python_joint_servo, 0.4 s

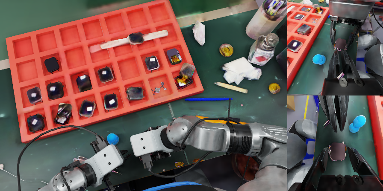R joints -32 -41 57 -30 17 49 33, 164 3 24, -2 62 -79, 100 2 -1, 46. L joints -25 80 -68 -36 -39 6 -9, 161 46 54, 23 -78 -58, -96 -28 1, 5. Camera 102 14 716, 29 -8 -96, -26 -97 0
right.servo_j([-0.561, -0.717, 0.996, -0.526, 0.296, 0.850, 0.583])
right.gripper.move(0.046)
left.servo_j([-0.442, 1.396, -1.183, -0.635, -0.684, 0.100, -0.148])
left.gripper.move(0.005)

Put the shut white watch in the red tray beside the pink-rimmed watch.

right.servo_j([-0.542, -0.714, 0.991, -0.543, 0.299, 0.863, 0.553])
right.gripper.move(0.037)
left.servo_j([-0.442, 1.398, -1.181, -0.635, -0.686, 0.098, -0.150])
left.gripper.move(0.004)
